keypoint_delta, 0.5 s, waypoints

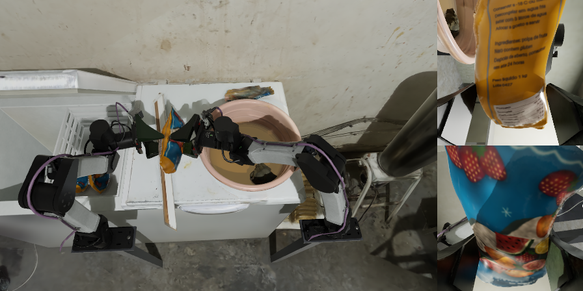R -138 769 434, -95 15 27, 14 99 -5, 72. L -179 772 436, 97 0 23, 0 -100 1, 86. Camera 1338, 1 88 48, 100 -1 0

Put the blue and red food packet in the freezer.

R500498500507533499493456503 L507498501499557505499447505
